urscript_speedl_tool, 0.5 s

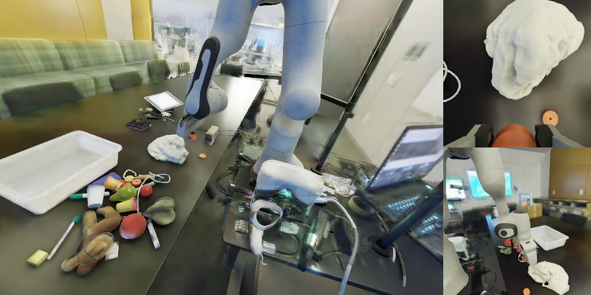R -89 423 739, -9 99 3, 37 0 93, 34. Camera 587, 8 54 84, 99 -14 0

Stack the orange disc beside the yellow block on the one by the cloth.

speedl(in_tool([-0.039, 0.091, 0.103, 0.00, 0.00, -0.03]), a=5)
rq_move(152)
